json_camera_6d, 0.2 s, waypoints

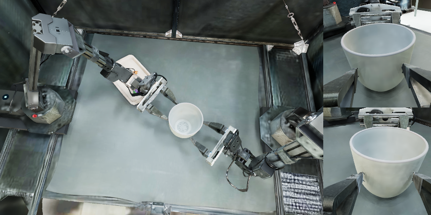R 136 86 790, -79 -51 34, 61 -75 27, 66. L 39 14 817, 78 62 -9, -62 73 -29, 64. Camera 846, 1 -37 -93
{"right": {"position": [0.136, 0.086, 0.790], "rotation": [-0.117, -0.423, -0.898, 0.608, -0.746, 0.273], "gripper": 0.066}, "left": {"position": [0.039, 0.014, 0.817], "rotation": [0.112, -0.280, -0.953, -0.620, 0.730, -0.288], "gripper": 0.064}}

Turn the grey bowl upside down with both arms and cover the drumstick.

{"right": {"position": [0.130, 0.061, 0.774], "rotation": [-0.098, -0.440, -0.893, 0.637, -0.717, 0.284], "gripper": 0.066}, "left": {"position": [0.040, 0.021, 0.789], "rotation": [0.102, -0.280, -0.954, -0.646, 0.711, -0.278], "gripper": 0.064}}
